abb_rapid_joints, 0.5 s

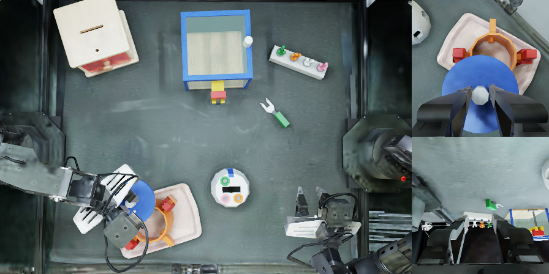R joints 49 4 32 -30 92 149, -90 -251 115, 73 2 -68, -1 100 2, 34. L joints -13 -17 39 -19 45 40, -119 162 147, -32 -33 -89, -73 68 1, 20. Camera 0 -2 870, 5 0 -100, 1 -100 0
T_ROB_R: MoveAbsJ [49.1,3.9,31.9,-29.5,91.7,149.4], vmax, fine, tool0;
T_ROB_R: g_MoveTo 34.0;
T_ROB_L: MoveAbsJ [-13.2,-17.1,39.4,-18.9,45.0,39.6], vmax, fine, tool0;
T_ROB_L: g_MoveTo 19.8;

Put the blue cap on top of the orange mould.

T_ROB_R: g_MoveTo 34.5;
T_ROB_L: MoveAbsJ [-24.6,-7.9,35.0,-13.4,35.4,26.8], vmax, fine, tool0;
T_ROB_L: g_MoveTo 0.0;
